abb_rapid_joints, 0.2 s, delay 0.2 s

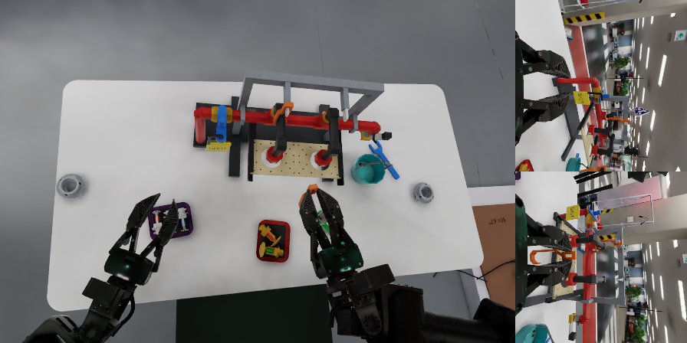R joints -17 -42 68 -135 -38 8 -69, 411 -38 227, 97 14 -20, 13 -99 -7, 17. L joints -6 82 -64 -109 49 -46 19, 420 267 181, 89 -44 -11, -44 -90 0, 29. Camera 306 191 850, 24 -17 -95, -7 -98 16
T_ROB_R: MoveAbsJ [-17.5,-41.9,68.1,-134.9,-38.5,7.6,-69.1], vmax, fine, tool0;
T_ROB_R: g_MoveTo 16.6;
T_ROB_L: MoveAbsJ [-6.1,82.1,-64.2,-109.2,49.0,-46.3,18.8], vmax, fine, tool0;
T_ROB_L: g_MoveTo 28.7;

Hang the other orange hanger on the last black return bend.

T_ROB_R: MoveAbsJ [-18.7,-30.9,64.3,-122.4,-27.0,2.6,-68.8], vmax, fine, tool0;
T_ROB_R: g_MoveTo 0.0;
T_ROB_L: g_MoveTo 29.4;
